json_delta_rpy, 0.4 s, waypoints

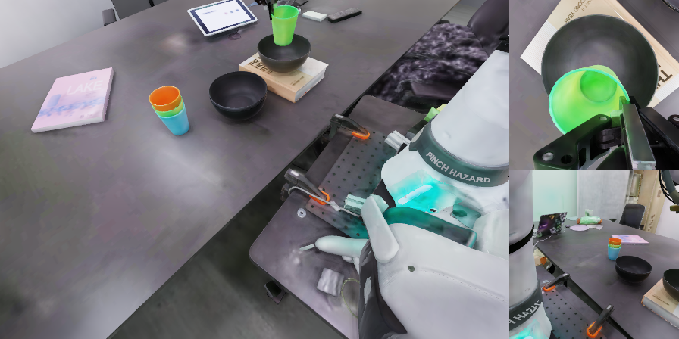R 531 -201 194, -11 -10 -99, 77 62 -15, 3. Camera 107 370 472, 38 -39 -84, -77 -63 -5

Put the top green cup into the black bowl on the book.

{"arm": {"position": {"x": 0.7, "y": -2.1, "z": -67.3}, "rotation": {"roll": 1.1, "pitch": -0.9, "yaw": -0.5}, "grip": 0.00}}
